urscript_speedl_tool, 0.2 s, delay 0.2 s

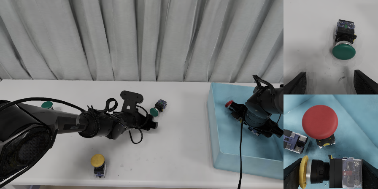R 381 510 430, 36 85 38, 68 4 -73, 71. L 7 527 475, 42 61 67, 89 -13 -43, 62. Camera 556, 0 66 75, 100 -1 0

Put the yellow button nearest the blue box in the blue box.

speedl(in_tool([-0.003, 0.001, 0.005, -0.01, 0.00, 0.01]), a=5) # right
rq_move(0) # right
speedl(in_tool([0.000, 0.004, 0.025, -0.03, 0.11, 0.14]), a=5) # left
rq_move(97) # left
